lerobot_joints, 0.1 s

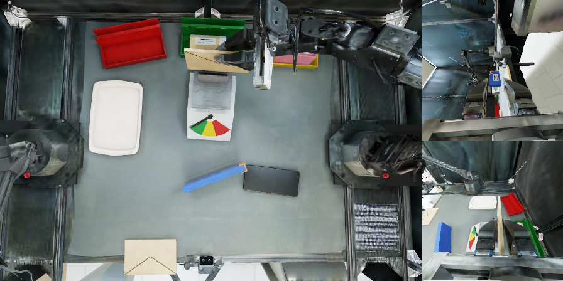R joints -38 -5 28 80 32 -94, 203 -26 241, 5 91 -41, 100 -5 1, 6. L joints -76 59 -14 80 100 -46, -378 159 48, 45 -89 1, 1 -1 -100, 33. Camera -10 -1 705, 7 -2 -100, 0 -100 2
{"right_j1.pos": -37.7, "right_j2.pos": -5.3, "right_j3.pos": 27.7, "right_j4.pos": 80.0, "right_j5.pos": 31.5, "right_j6.pos": -94.1, "right_grip.pos": 9, "left_j1.pos": -76.0, "left_j2.pos": 58.7, "left_j3.pos": -13.7, "left_j4.pos": 80.4, "left_j5.pos": 99.9, "left_j6.pos": -46.2, "left_grip.pos": 50}

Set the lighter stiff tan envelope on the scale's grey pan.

{"right_j1.pos": -37.8, "right_j2.pos": -4.0, "right_j3.pos": 30.1, "right_j4.pos": 84.2, "right_j5.pos": 31.2, "right_j6.pos": -98.8, "right_grip.pos": 0, "left_j1.pos": -76.0, "left_j2.pos": 58.7, "left_j3.pos": -13.7, "left_j4.pos": 80.4, "left_j5.pos": 99.9, "left_j6.pos": -46.2, "left_grip.pos": 48}
